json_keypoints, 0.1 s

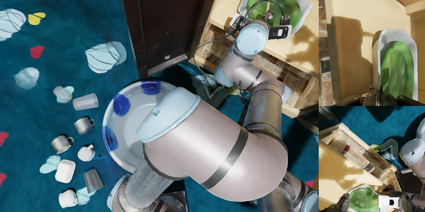R 376 -274 622, 47 3 -88, -2 100 3, 87. L 644 -234 381, 52 -53 -67, 47 -48 75, 7. Camera 209 219 1101, 24 -4 -97, -14 -99 0
{"right": {"points": [319.8, -277.8, 727.9, 377.4, -327.6, 620.7, 375.1, -220.3, 623.4]}, "left": {"points": [581.8, -169.9, 460.7, 650.8, -240.3, 390.9, 638.2, -227.3, 370.6]}}

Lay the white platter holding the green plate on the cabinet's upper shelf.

{"right": {"points": [319.8, -277.8, 727.9, 377.4, -327.7, 620.7, 375.1, -220.2, 623.4]}, "left": {"points": [582.0, -170.1, 461.0, 649.7, -239.2, 389.2, 639.2, -228.4, 372.4]}}
